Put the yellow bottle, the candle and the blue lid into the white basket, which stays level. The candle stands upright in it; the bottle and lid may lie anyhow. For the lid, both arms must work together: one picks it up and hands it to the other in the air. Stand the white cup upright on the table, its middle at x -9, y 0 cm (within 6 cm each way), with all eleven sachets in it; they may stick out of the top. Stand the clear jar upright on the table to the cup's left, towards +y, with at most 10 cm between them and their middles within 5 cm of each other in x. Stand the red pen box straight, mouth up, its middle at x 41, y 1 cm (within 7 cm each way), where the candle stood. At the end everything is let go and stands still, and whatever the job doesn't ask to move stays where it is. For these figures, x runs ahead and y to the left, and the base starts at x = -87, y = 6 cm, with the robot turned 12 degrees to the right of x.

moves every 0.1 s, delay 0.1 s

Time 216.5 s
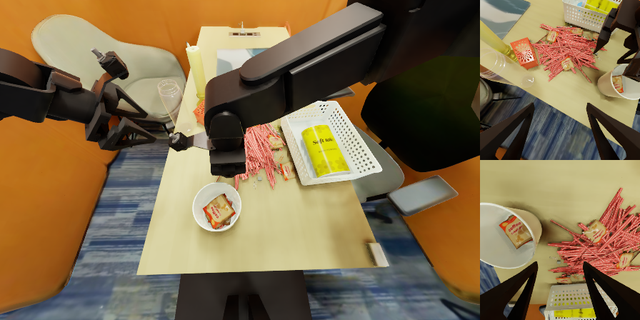C560 R491587299497600503499497600071e562505313 L447570310554579530549499413082e365521243

R509504532501520501500
R510504532501521501500
R509506530500520502500
R508506529499520502500
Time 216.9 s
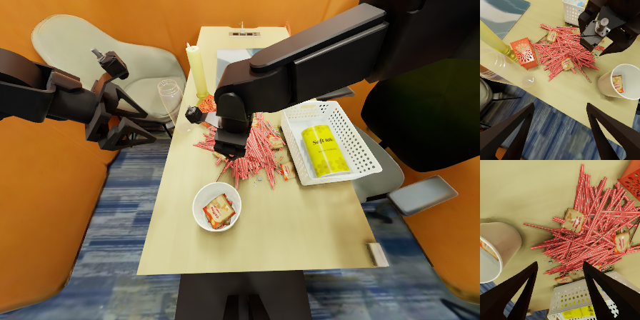C560 R495588310497600506524495597071e566506313 L447570310554579530549499413082e365521243

R508505532500521502500
R507503532501521502500
R507503531500521502500
R506503532500520503500
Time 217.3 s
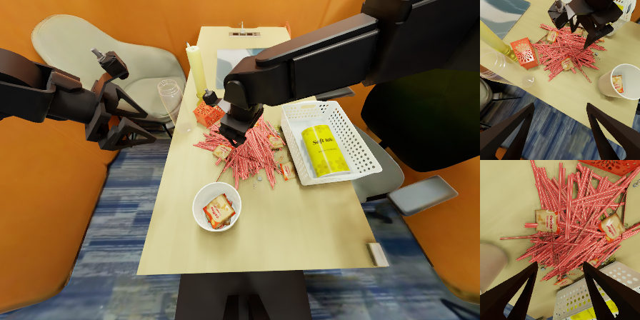C560 R499591323498600507551495586071e569510313 L447570310554579530549499413082e365521243

R506503533501521503500
R507503533501521503500
R506503532501521503500e503517501
R507503532500521502500e502518501
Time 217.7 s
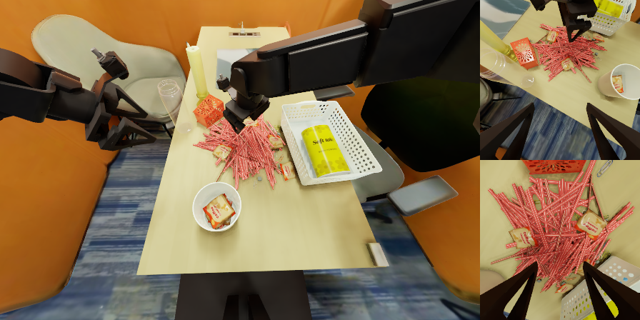C560 R502593335498600510573495568071e570513313 L447570310554579530549499413082e365521243

R507504531500521503500
R506503532501520503500
R501500520500512502500
R500503515500511502500
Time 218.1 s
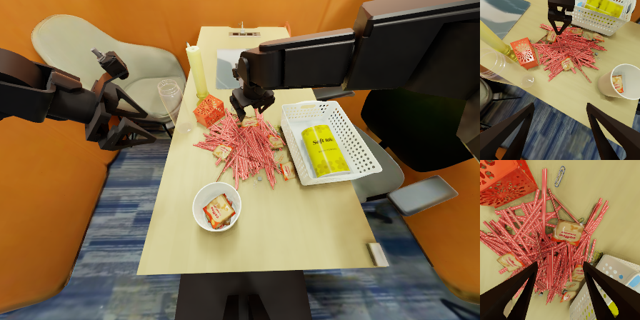C560 R507595347500599511589495545071e571519314 L447570310554579530549499413082e365521243

R496505513500512502500
R495508513500512502500
R493505507500506502500
R493503505500505502500
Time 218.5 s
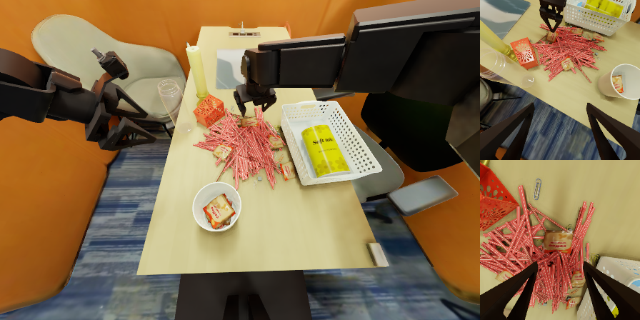C560 R509597353501599512595495530071e570522314 L447570310554579530549499413082e365521243

R494502505500506502500
R493504505500506502500
R492504504499505502500
R492502501499503502500
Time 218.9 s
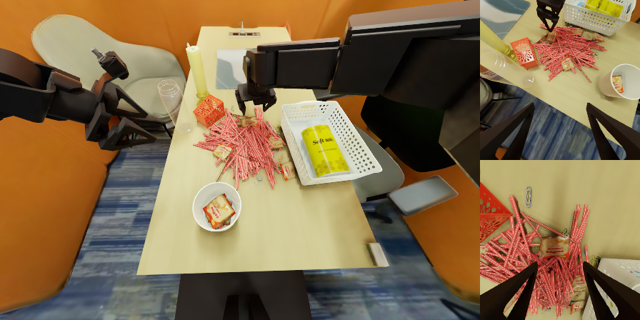C560 R510599356501599512598496521071e569524314 L447570310554579530549499413082e365521243

R492502501500503502500
R492504500500503502500
R492506500499503502500
R490504499
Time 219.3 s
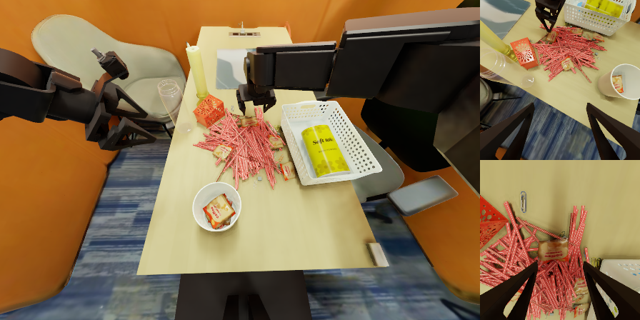C560 R511601357502599513599496516071e568526314 L447570310554579530549499413082e365521243

R490500499
R490498498
R491498498
R491498498
R491498498
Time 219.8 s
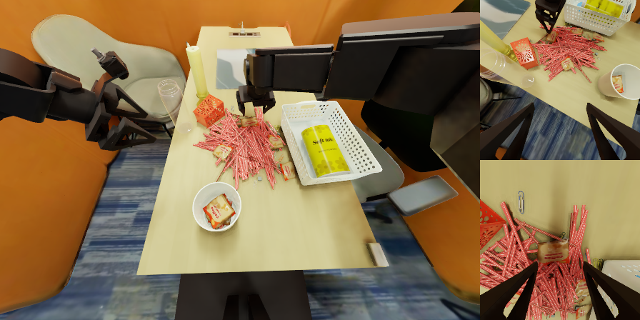C560 R510602357501599513599497515071e567527314 L447570310554579530549499413082e365521243

R493498498
R496499499
hold
hold
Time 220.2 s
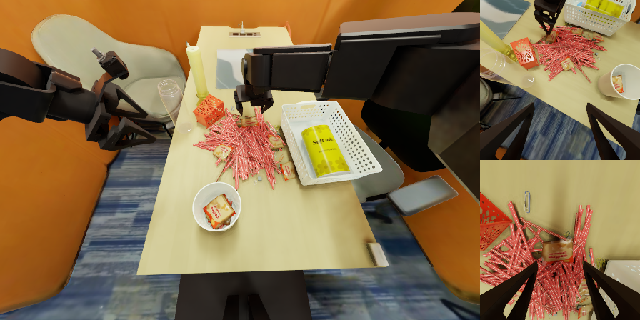C560 R508601357500599512599498516071e567527314 L447570310554579530549499413082e365521243

hold
R498504500
R497509501
R497511500500500501500
R498511501
R500509502
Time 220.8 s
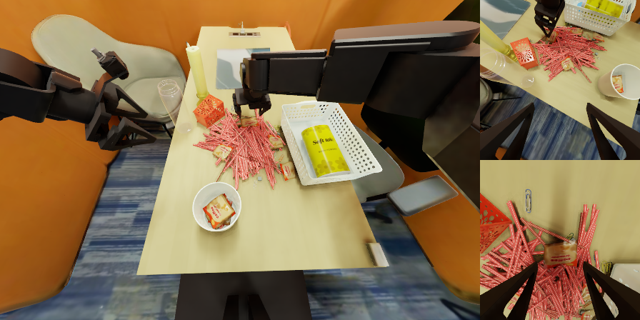C560 R507605356499599512599499516071e566529314 L447570310554579530549499413082e365521243

R500508502
R500508501
R500508501
R501505502
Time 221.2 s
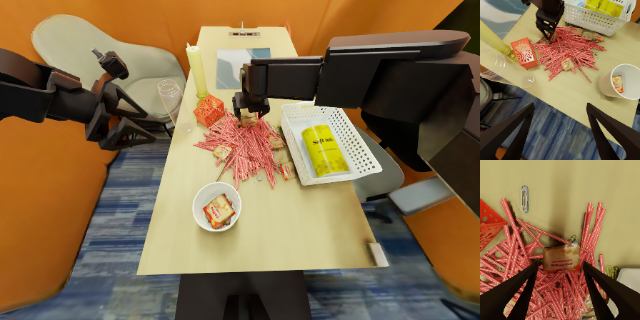C560 R507608357499599512599499516071e565531314 L447570310554579530549499413082e365521243

R501504502
R501504502
R501506501
R501507501
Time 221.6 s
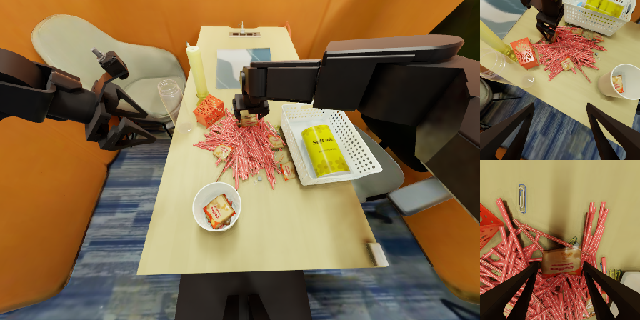C560 R507610357499599512599499516071e565533314 L447570310554579530549499413082e365521243

R501505502
R501503502
R501502502
hold
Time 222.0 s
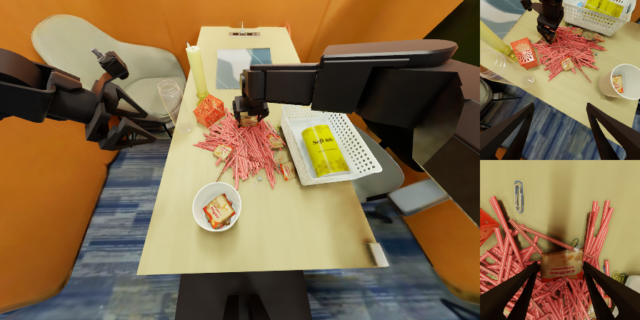C560 R507612357499599512599500516071e564534314 L447570310554579530549499413082e365521243

hold
hold
hold
hold
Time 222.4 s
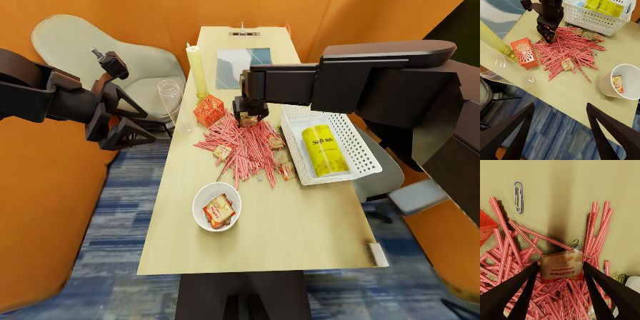C560 R507612357499599512599499516071e564534314 L447570310554579530549499413082e365521243

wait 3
R501499500500499500495
R501500500500499500495
R501500500500500500495
R501500500500500500495
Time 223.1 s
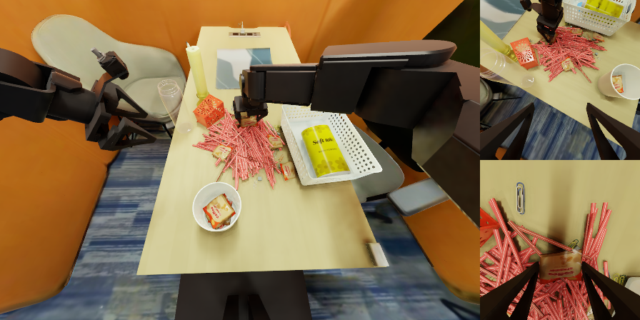C560 R506612357498599513599499517066e564534314 L447570310554579530549499413082e365521243

R501500500500500500495
R501500499500500500495
R501500499500500500495
R501500500500500500495
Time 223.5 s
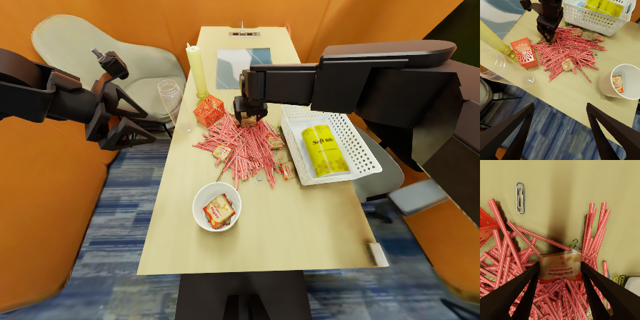C560 R506612357498599513599499517064e564534314 L447570310554579530549499413082e365521243

R500499500500500500508
hold
hold
hold
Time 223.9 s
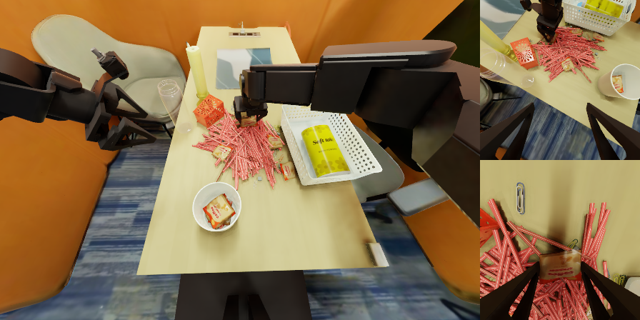C560 R506612357498599513599499517064e564534314 L447570310554579530549499413082e365521243

R500498500506500501500
R499497500513500502500
R499497496514499503500
R499497495514499503500
R498496499509499503500
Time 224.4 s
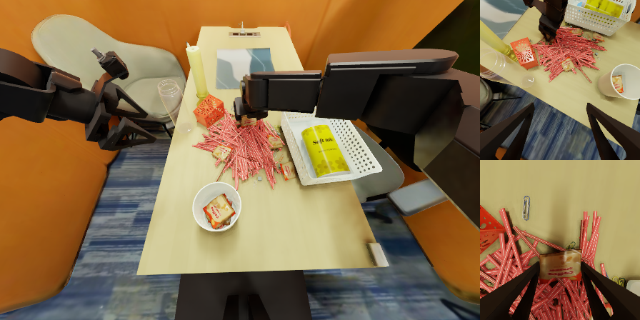C560 R507610359497594534599497516064e568537313 L447570310554579530549499413082e365521243

R496497500504498503500
R499496506
R501497506
R503495507
